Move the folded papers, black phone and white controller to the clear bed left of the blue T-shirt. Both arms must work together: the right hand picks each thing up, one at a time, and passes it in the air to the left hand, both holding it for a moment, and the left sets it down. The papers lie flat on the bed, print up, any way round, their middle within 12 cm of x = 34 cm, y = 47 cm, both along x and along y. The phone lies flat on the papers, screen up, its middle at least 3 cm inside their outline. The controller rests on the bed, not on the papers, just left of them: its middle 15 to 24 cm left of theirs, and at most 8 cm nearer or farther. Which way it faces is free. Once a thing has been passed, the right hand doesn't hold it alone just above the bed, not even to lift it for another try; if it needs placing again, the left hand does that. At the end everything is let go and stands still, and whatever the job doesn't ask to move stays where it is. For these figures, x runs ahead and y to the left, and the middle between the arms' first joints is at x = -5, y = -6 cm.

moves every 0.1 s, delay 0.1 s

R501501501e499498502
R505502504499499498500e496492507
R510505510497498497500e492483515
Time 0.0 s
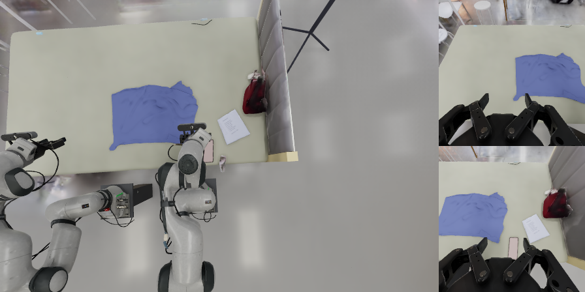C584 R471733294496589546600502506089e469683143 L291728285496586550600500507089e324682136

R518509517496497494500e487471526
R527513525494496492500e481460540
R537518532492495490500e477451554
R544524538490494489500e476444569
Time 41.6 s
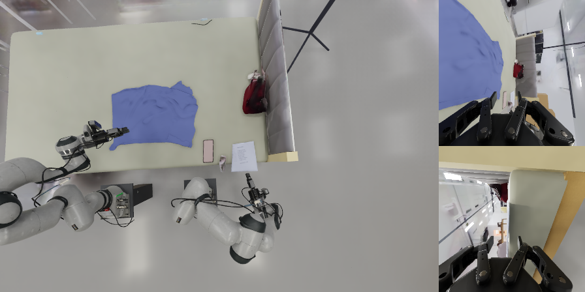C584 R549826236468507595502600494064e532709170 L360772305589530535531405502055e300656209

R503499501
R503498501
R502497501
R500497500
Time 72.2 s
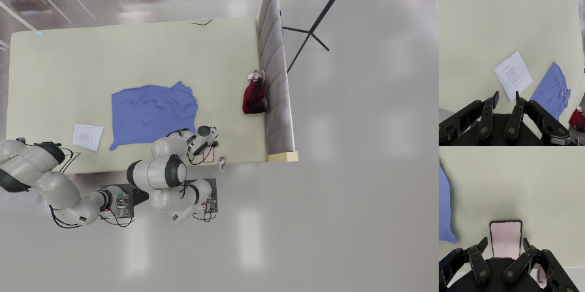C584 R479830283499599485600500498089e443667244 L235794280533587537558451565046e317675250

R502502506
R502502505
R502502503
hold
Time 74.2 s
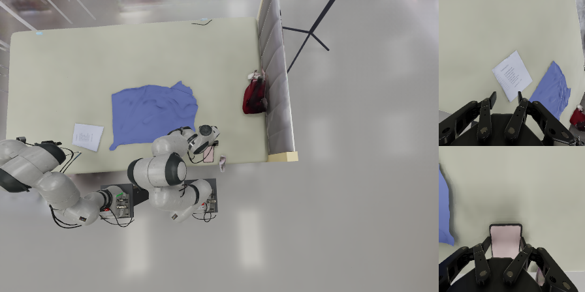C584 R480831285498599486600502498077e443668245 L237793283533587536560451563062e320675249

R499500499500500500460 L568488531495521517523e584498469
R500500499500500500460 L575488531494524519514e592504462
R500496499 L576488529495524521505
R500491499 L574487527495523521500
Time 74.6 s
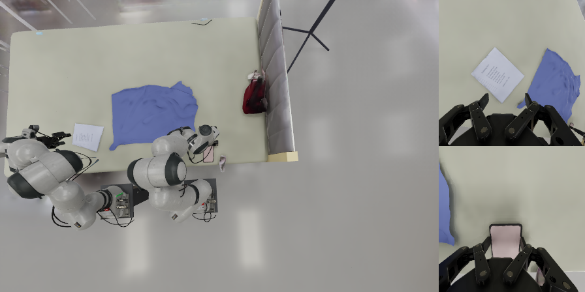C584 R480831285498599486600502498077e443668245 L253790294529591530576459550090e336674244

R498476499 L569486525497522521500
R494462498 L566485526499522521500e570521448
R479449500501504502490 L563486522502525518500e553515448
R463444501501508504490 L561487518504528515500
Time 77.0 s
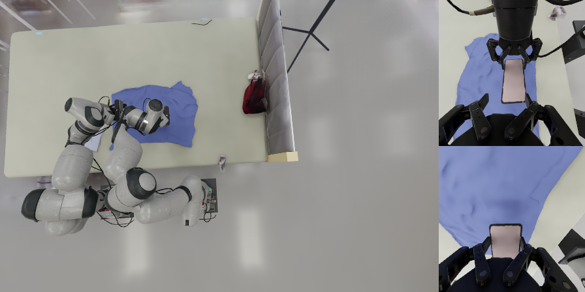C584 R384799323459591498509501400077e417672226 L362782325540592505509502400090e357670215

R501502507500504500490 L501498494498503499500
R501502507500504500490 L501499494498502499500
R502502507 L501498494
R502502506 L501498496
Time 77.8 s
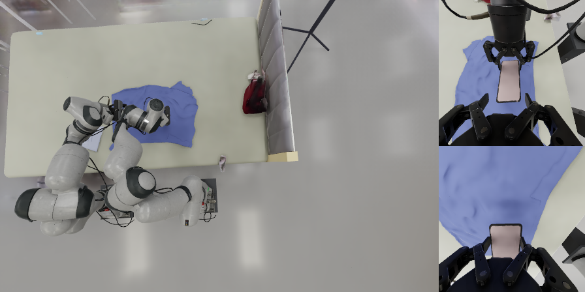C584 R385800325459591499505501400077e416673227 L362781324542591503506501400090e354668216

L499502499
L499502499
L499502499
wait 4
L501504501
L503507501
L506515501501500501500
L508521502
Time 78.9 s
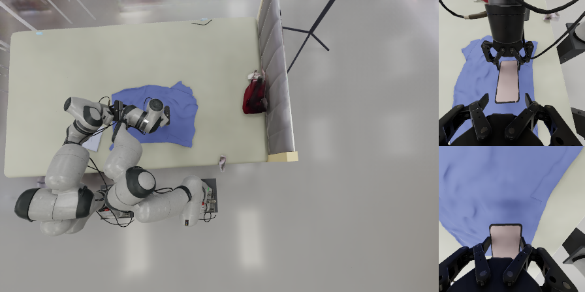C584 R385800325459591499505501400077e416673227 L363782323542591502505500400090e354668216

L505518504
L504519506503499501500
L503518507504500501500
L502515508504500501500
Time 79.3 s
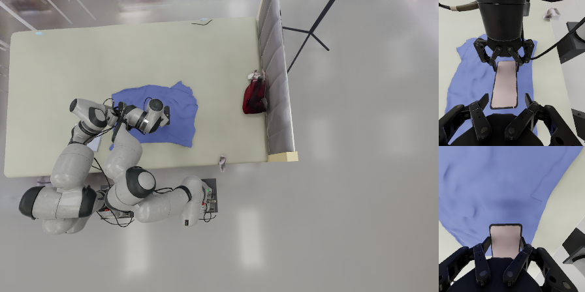C584 R385800325459591499505501400077e416673227 L366787322541591501506498400090e356669217

L501514508504500501500
L500513508504500500500e504505506
L500511508504500500500e502504506
L500511508503500500500
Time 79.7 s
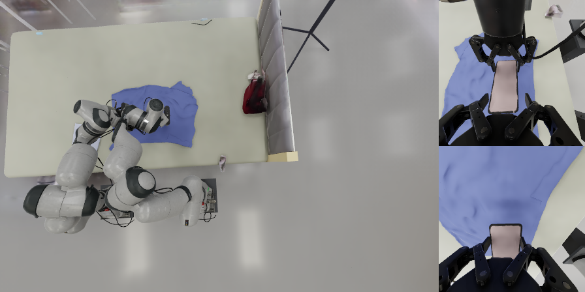C584 R385800325459591499505501400077e416673227 L367790322541591501506499400090e357670218

L501510507503500500500
L501509508503501500500
L501509508504501500500
L500508509504500500500
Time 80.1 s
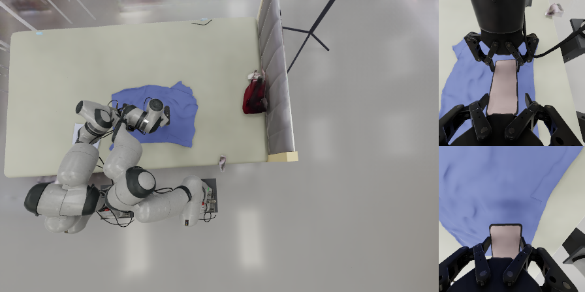C584 R385800325459591499505501400077e416673227 L367792322541591501506498400090e357671219

L500507509504500500500
L499505509504500500500
L498504509503500500500
L497504509503500501500
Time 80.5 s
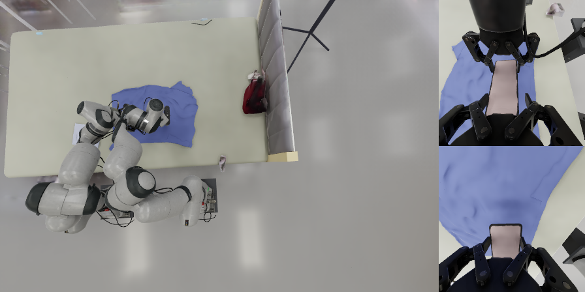C584 R385800325459591499505501400077e416673227 L368793322541591501506499400090e358671219

L497504508503500501500
L498503507503500501500
L498503505
L500501503
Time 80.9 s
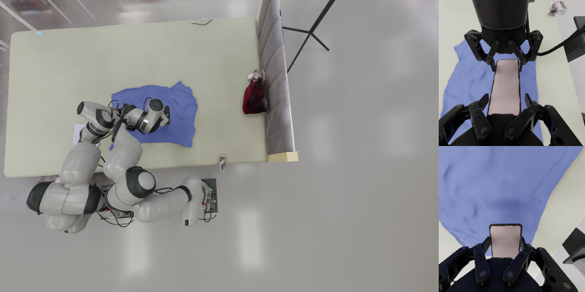C584 R385800325459591499505501400077e416673227 L368794323541591503506501400090e358672220

hold
L501499501
L501498501
hold
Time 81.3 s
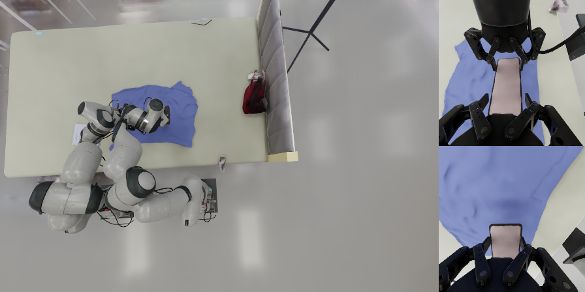C584 R385800326459591499505501400077e416673227 L367795324540591504506502400090e359673220

hold
L500499499500500499460
L500499499500500499460
L500499499500500499460
L501500498499500499460
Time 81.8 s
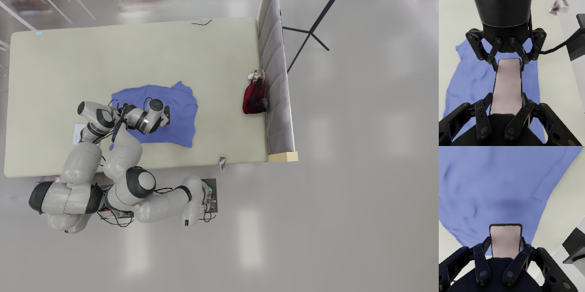C584 R385800325459591499505501400077e416673227 L367794325540591504506502400077e359673220

L501500498499500499460
L501500498499500499460
L501500498
L501500498
L501500498
L500499498
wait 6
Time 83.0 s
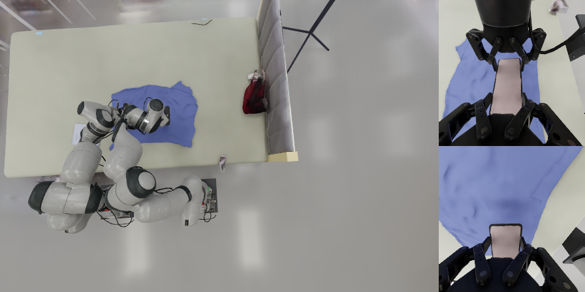C584 R385800325459591499505501400077e416673227 L367794324541591504506502400077e359673220

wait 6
R500500500500499499514
hold
hold
R500500501500500499495
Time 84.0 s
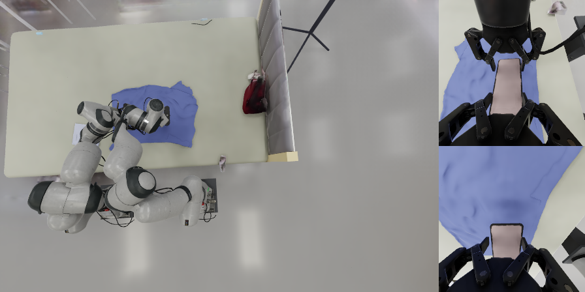C584 R384800325459591499505501400086e416673227 L368795323542591503505501400077e359672220

R502500501500500499488 L500498504
R503501501500500499491 L500498505
R504501503 L502498502
R504502503 L502498502
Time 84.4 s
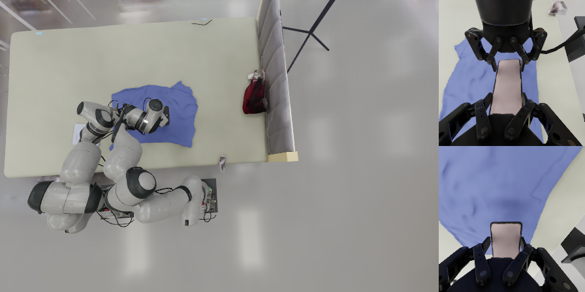C584 R384799325459591499506501400077e416672227 L367795324542591503506501400077e358672220

R503502502 L502499501
R502502502
R502502501
R501502501
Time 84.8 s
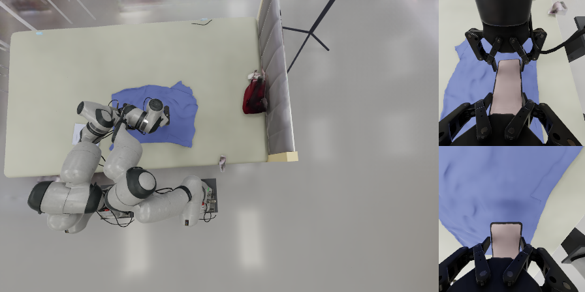C584 R384799325459591499506501400077e417672227 L368794324542591503506501400077e358672220

R501502501
R502501501
R502500501
R506491502 L492501498
R509482502 L483502496501498500490
R519473500500499500500 L461505491501495498490
R523465495499497500500 L441507486501493496490
R533469483497492501500 L426508482502492494490e460479508
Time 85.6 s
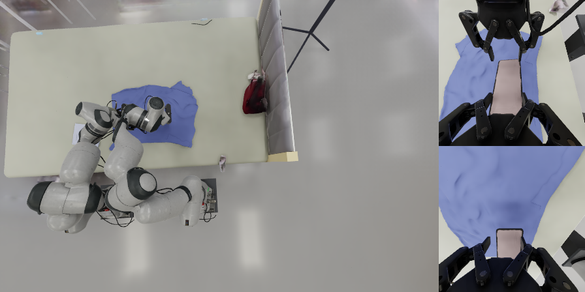C584 R389797327462593500506503400077e417672227 L365795323541591504507501400077e358672220

R541477472495487501500 L420508481502490492490e451477512
R550487464494483501500 L419507481503490491490
R554493460495479501500 L420505481503490490490
R554496458495476503500 L421505482504490491490
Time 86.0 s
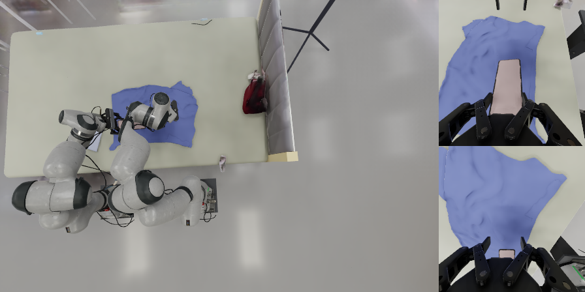C584 R406790326468595495518501402077e426666225 L338799317544590508518500402077e348668224

R552498456495475504500e538483496 L421505483504490491490e450488516
R551500455495474505500e537484496 L422506483504490492490e453492519
R550501455496473505500 L422506484504490492490
R549504454496472505500 L423505484504491491490
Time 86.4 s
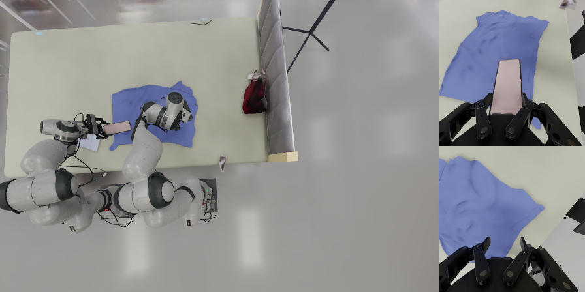C584 R424789318472595487537498407077e434662225 L316801312547587514528500404077e338665228

R548506454496472506500 L422506484504491492490
R547508453496471506500 L420508484504491493490e462511532
R547510453496471507500 L417510486503491494490e461515536
R547512453496471507500 L416512486503491495490
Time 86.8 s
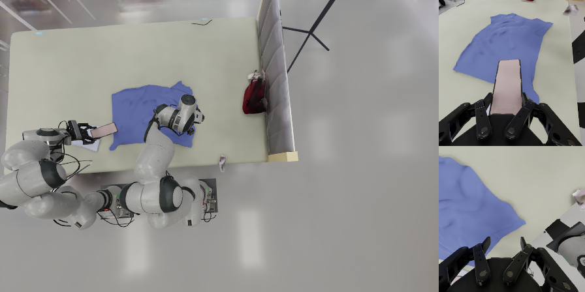C584 R446790307477595477562496422077e442659224 L290803305552582523540501408077e324666236

R547514453497470507500 L415513486502491495490
R546516453497470507500 L418517485501492496490
R546518453497470507500e524496500 L422522486501492496490e454534542
R546520454496470506500e527496501 L435533490500495497490e455538541
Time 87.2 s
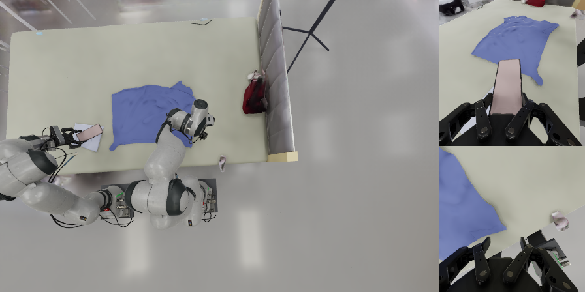C584 R462793298481594471579497439077e447658224 L269803300554578531548502412077e314669243

R546522456497470506500 L447540493500497497490
R546524458497471506500 L460546497
R547526458497471506500 L467550499
R548526458497474506500 L476549501e471541531
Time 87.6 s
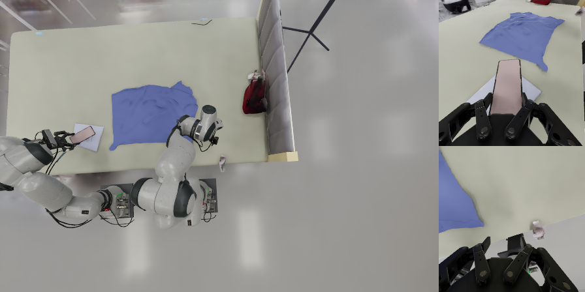C584 R481798285491592463595496468077e454657224 L251811297553577534553501415077e301677251

R547526459497477507500 L482546500e473536524
R545525462498484507500e554499496 L487538500
R543524465499489507500 L489531500
R530521473500494507500 L491525499
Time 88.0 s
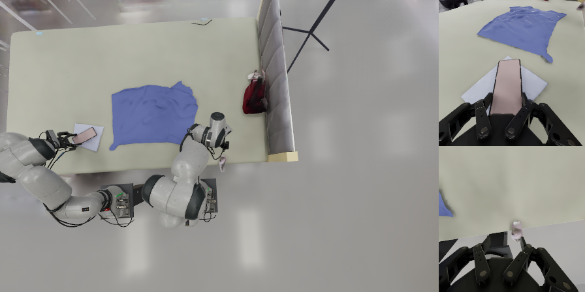C584 R500803273499591458599495488077e464657225 L247821297555577532551500414077e295685257

R517518480500496507500 L494521499
R503514489500497506500 L495517498e488510504
R496510494500497505500 L495515498e488508502
R492507497500497504500 L494514497
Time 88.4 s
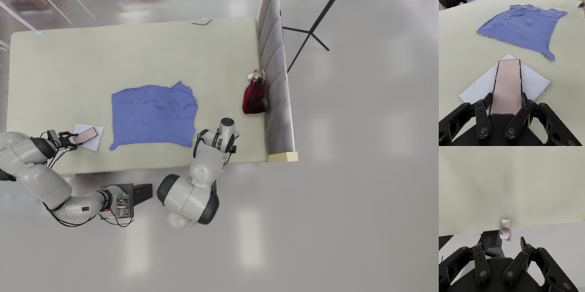C584 R508806268497591458599499490077e475657223 L247823298555577532551499414077e294687258

R492505498500497503500 L494512496
R493504498500497502500 L495511495
R493504498500497502500 L496510496
R493504498500498502500 L497509498
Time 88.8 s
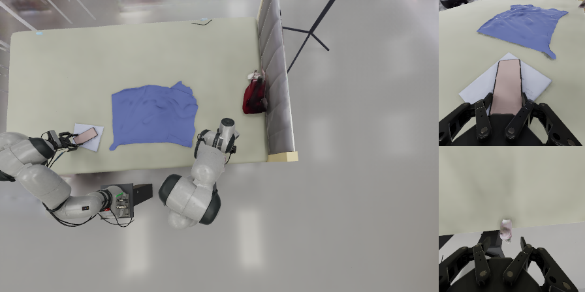C584 R508807268496591458600500491077e476657223 L246825297555577533552500414077e292687258

R494504498 L498507500
R495503498 L500504501
R497502498 L500502501
hold
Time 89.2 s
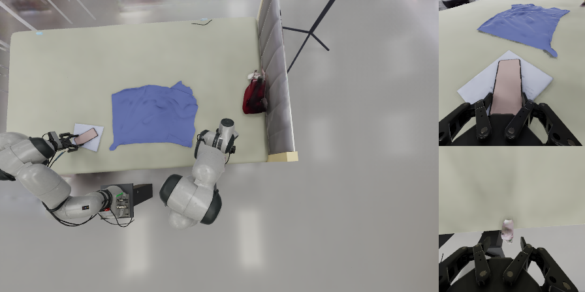C584 R506808267495591458600501492077e477657223 L245827297555576534553500415077e291689259

hold
hold
hold
R501502499 L500500500500500500514
R501505497 L500500500500500500513
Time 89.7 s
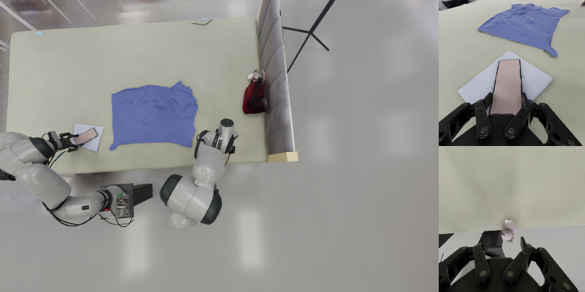C584 R506808267495591458600502492077e477657223 L245827297555576534552500415077e291689259

R501511494 L500499500500500500513
R500517492 L500499499499500500506
R499522490 L497492497e496490491
R497524490501503501500 L494485494e494485486
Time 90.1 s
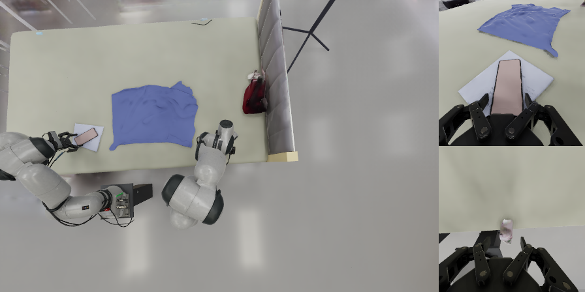C584 R507810265498590457600500495077e479658222 L245827297555576534553501415089e291688259

R496524492501503502500 L490473491
R496523493500503502500 L487462489
R496521494500503501500 L485454488
R496519495500503501500 L486452488e493467466
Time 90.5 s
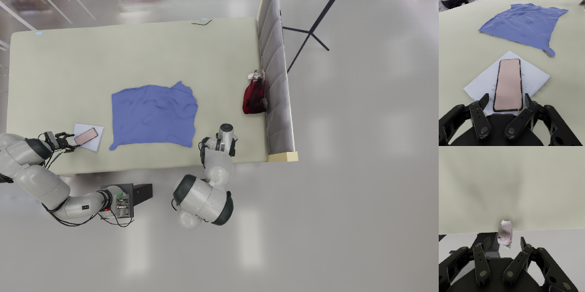C584 R507816262497591458600501495077e488660222 L241822296554577534552501414089e290686256

R496515497500503500500 L493460490e493471468
R497513497500503500500 L496465490500499497500
R498511498500503499500 L499470491500499497500
R499509497 L502474492500499497500
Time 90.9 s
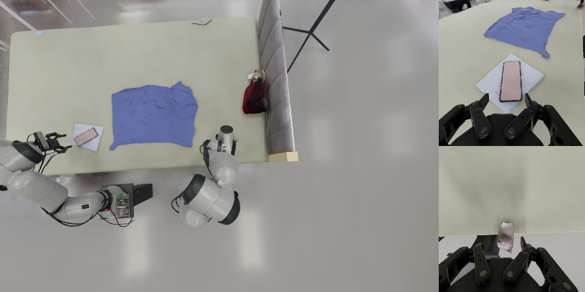C584 R506820261496591458600502495077e494662222 L236812294553578534552502415089e288680250

R500508497 L504477492499499497500
R500507497 L504480492499499497500
R500506498 L505483491499500496500e496486481
R500506498 L506484491499500496500e495486480
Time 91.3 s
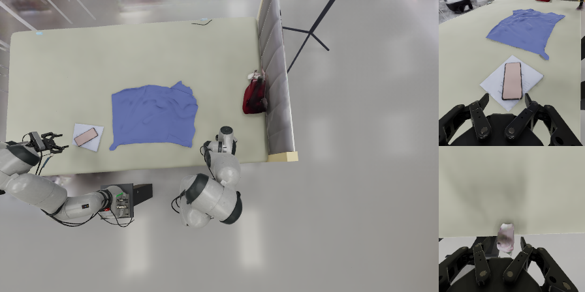C584 R506822260496591458600502495077e496663222 L234808293552578535553503415089e288677247

R500506498 L505484491499500496500
R500506498 L504482492499499497500
R500506497 L503482493499499497500
R500505498 L505485494499500497500
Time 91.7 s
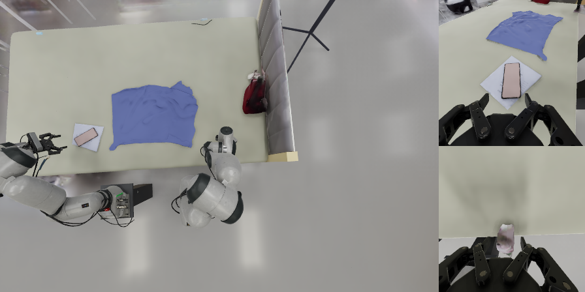C584 R506823260496591458600502495077e497664222 L233806292553577535553503415089e287675244

R500504498 L507488495499500497500
R500503499 L507491495498500497500
R501503499 L508492495498500497500
R501503499 L508492494498500497500
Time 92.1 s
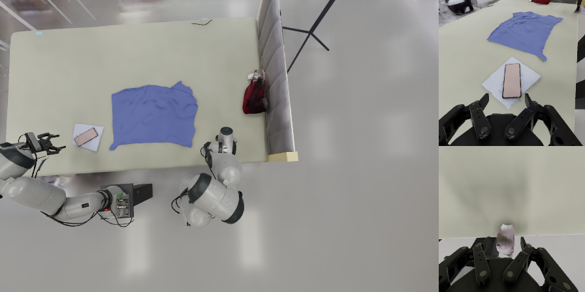C584 R506824260495591458600503495077e498664222 L233804292552577535553503415089e287675243

R500502499 L508492495498500497500
L507493496
L505494497
L503497498
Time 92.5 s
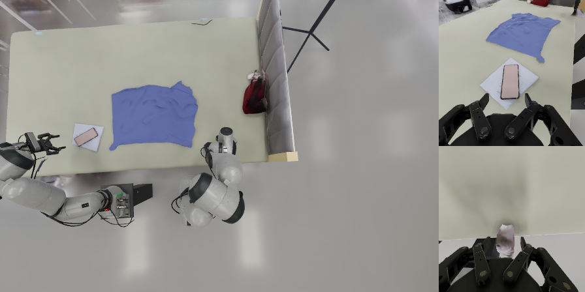C584 R506824259495591458600502493077e499664222 L234803291554577534552501415089e287674242

L502499498
hold
hold
hold
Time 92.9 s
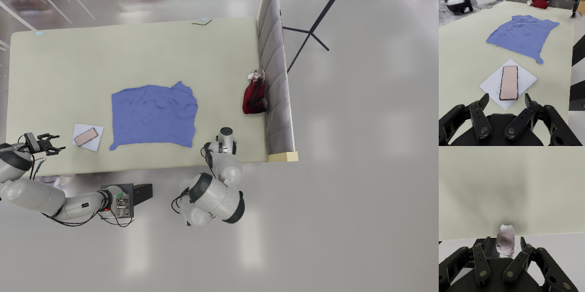C584 R506824259495591458600501492077e499664222 L235802290555577534553500415089e287673241

L499501501
L498501501
L498501501
L498501501
L498501501
L498501501
R501500500500500500460 L504501502500501501490
R501500500500500500460 L509500503500501501490
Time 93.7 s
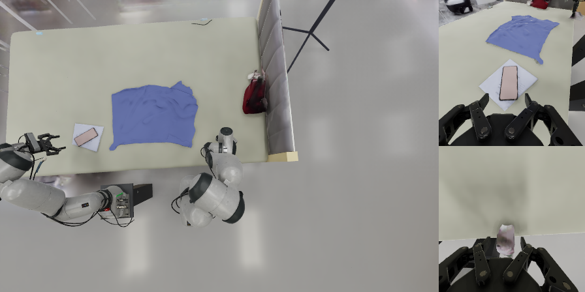C584 R506824259495591458600501492077e499664222 L235802290555576534553500415089e287673241

R501500500500500500460 L525498507500503501492
R501500500500500500460 L539496510500504501500
R501500500500500500460 L551493513500505502500
R501500501500500500460 L558492513500505503500e523474470
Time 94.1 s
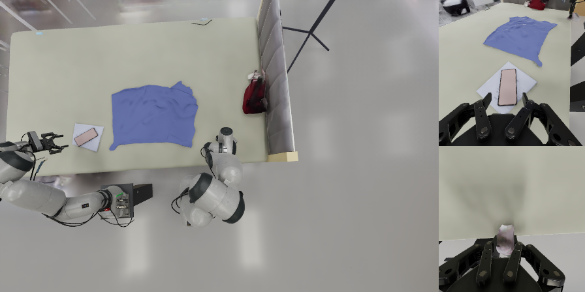C584 R506824259495591458600501492043e499664222 L241802293556576532550500413079e289671240

R501499500500500500460 L561490512500505503500e522473466
R501498500500500500460 L561489511500505502500
R500488500500500500460 L560488510500504502500
R500479500 L559489509500504502500
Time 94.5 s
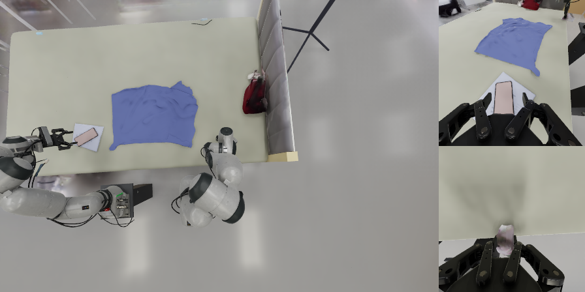C584 R506824259495591458600501492042e498664222 L258800298558577528544499410079e295666234

R495459501 L559490509500505503500
R493443499500500499490 L559491509500505503500
R484439503501503497490 L559492509500505502500
R477441505501506494490e336488504 L559492508500504502500
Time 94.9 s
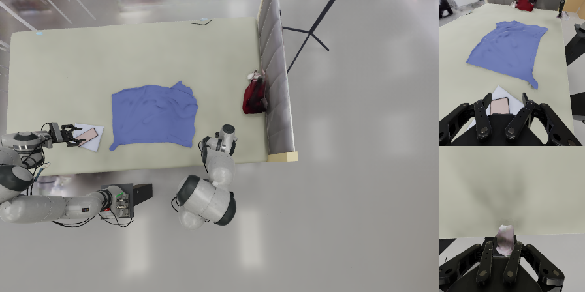C584 R501816265487592463599509488042e485660221 L276797303558578524538500407079e300662228

R464452520504511493490e362497496 L558493508500504502500
R454461536507515494490 L557493508500504503500
R444472543508519497490 L557492509500505502500
R437479545507522502490 L557492509500505502500
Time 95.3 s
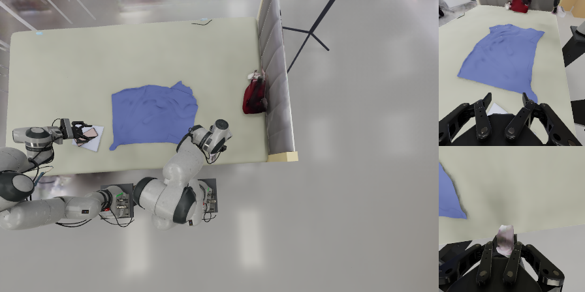C584 R489803275486595471597507476042e453657222 L294794307559578520532500405079e304659223

R431483545505526506490 L556493510500504502500
R426485547504527509490 L555494510500504502500
R421487547501528511490 L556494511500504502500
R418489546499528512490e515498505 L556495511500504502500
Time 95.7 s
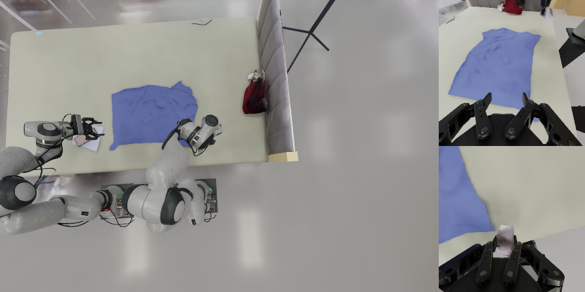C584 R470799290478596483588512454042e444657219 L311792311559579515525500403079e308658220

R413491544497529513490 L556495512500503502500
R411493544495529514490 L556495513500503501500
R409496543494530514490 L556494515501503501500
R407498543493531515490 L555494517501503501500
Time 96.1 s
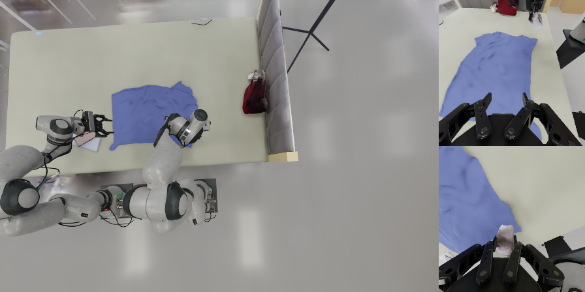C584 R447797303468594490571517432042e449657221 L328790314558580511519500402079e311657219

R405498541491532516490 L555494518501503501500
R404498539489532518490 L556495518500503501500
R400500536487532519490 L556497519500503501500
R399504532485531518490 L556500519500504501500
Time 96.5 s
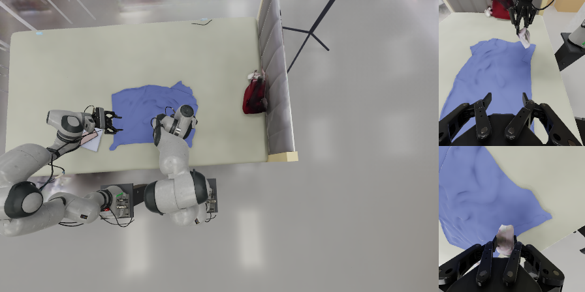C584 R426797313461592496550517415042e465657228 L343786317558581508513500401079e314657219

R403508528483529515490 L554502520500504501500
R407509525483528512490 L552504520499503501500
R427507520486522509490 L541506518499502501500
R445505516488517507490 L531507516
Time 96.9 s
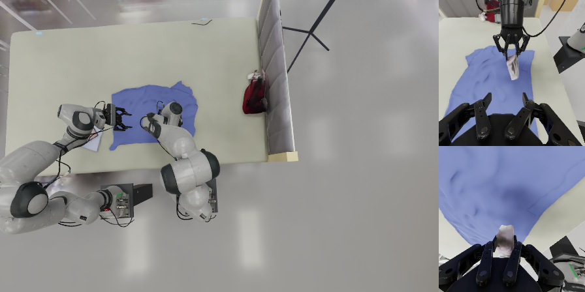C584 R395799322447585498517509402042e475666246 L362783321558581504507501400079e319658222

R468502512492511505490 L517509512
R485500509495507503490 L508509509
R493499506497504503490 L503509507
R496498504497503502490 L502508506
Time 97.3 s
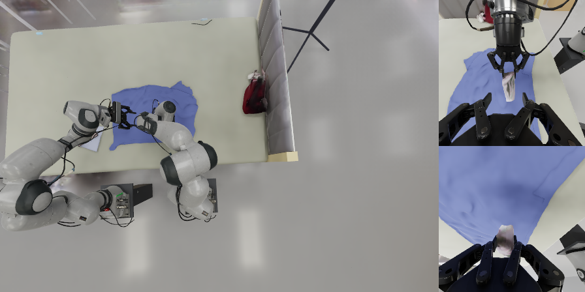C584 R385800325444583498507503400042e473671253 L367783323558582503505500400079e321660224

R496498502498502502490 L502508505
R495497501498502502490 L502508505
R495497500 L502508504
R496498499 L502506503
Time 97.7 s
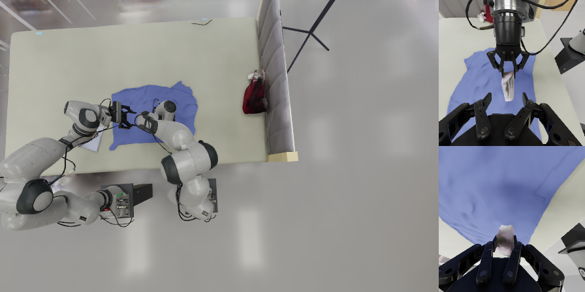C584 R385800326443582499506502400042e473671254 L367783324558582503506500400079e321660225

R496498499 L501503502
R497498498
R498498499
R499498499 L499498500
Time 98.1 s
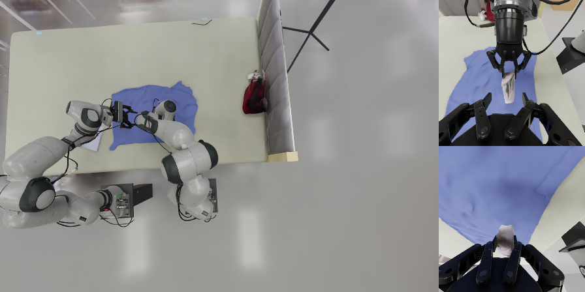C584 R384800326443582499505501400042e473671254 L368785325557582504507500400079e322661226

L499498499
L500499498
L500499498
L500499498
L500499498
L500499498
L500499498
L500499498
L500499498
R502500500 L503502498
